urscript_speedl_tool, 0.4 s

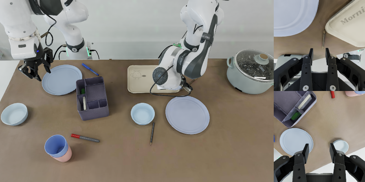R -367 594 501, -6 100 -1, -51 -4 -86, 48. L 282 813 629, 53 72 44, -64 1 77, 32. Camera 886, 2 81 58, 100 -2 0

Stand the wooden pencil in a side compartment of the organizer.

speedl(in_tool([0.000, 0.000, 0.000, 0.00, 0.00, 0.00]), a=5) # right
rq_move(112) # right
speedl(in_tool([-0.002, 0.021, 0.117, 0.00, 0.00, 0.01]), a=5) # left
rq_move(162) # left
